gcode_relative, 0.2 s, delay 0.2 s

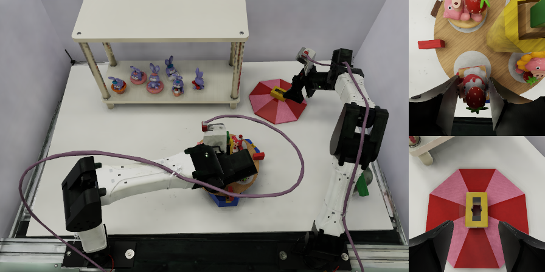R 546 -293 98, 48 73 -50, 83 -55 -1, 60. L 201 -16 143, 67 2 -74, 5 -100 2, 40. Camera -178 -6 942, 53 1 -85, 1 -100 -1

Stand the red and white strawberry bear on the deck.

T1 G91 G1 X0.0 Y0.0 Z0.0 A0.0 B0.0 C0.0 S59.6
T2 G91 G1 X-0.3 Y-0.6 Z0.3 A0.0 B0.0 C0.0 S11.6
